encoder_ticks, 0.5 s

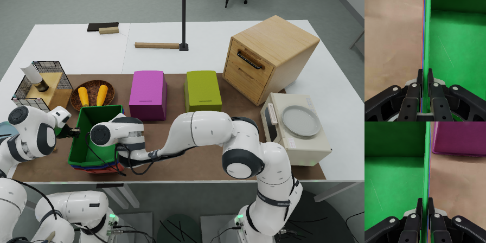R joints 44 28 30 -88 -51 118 91, 360 276 189, 55 11 -83, 10 -99 -6, 10. L joints 0 -53 19 -164 7 129 6, 338 488 187, 32 -7 -94, 9 -99 10, 10. Camera -192 -17 1078, 56 -1 -83, -2 -100 0
2544,2368,2391,1044,1463,3395,3083,10,2047,1443,2270,182,2132,3512,2120,10

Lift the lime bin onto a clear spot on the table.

2541,2374,2391,1042,1460,3409,3104,34,2050,1439,2279,166,2143,3543,2123,34
